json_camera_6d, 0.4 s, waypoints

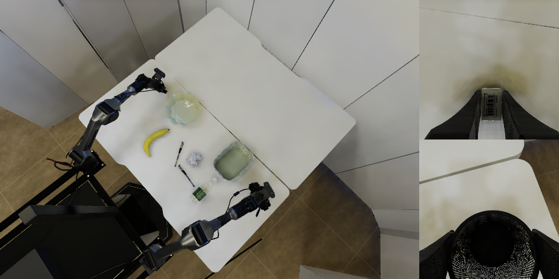R 273 279 1246, 44 -1 90, 48 85 -23, 80. L -294 -326 1495, 25 -7 97, 79 59 -16, 21. Camera 1364, 1 -28 -96
{"right": {"position": [0.273, 0.279, 1.246], "rotation": [0.757, -0.532, -0.378, 0.479, 0.847, -0.232], "gripper": 0.080}, "left": {"position": [-0.294, -0.326, 1.495], "rotation": [0.563, -0.802, -0.200, 0.788, 0.594, -0.163], "gripper": 0.021}}

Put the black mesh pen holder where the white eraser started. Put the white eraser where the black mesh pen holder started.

{"right": {"position": [0.275, 0.278, 1.247], "rotation": [0.749, -0.539, -0.386, 0.485, 0.842, -0.236], "gripper": 0.039}, "left": {"position": [-0.292, -0.329, 1.495], "rotation": [0.560, -0.800, -0.215, 0.787, 0.594, -0.163], "gripper": 0.000}}
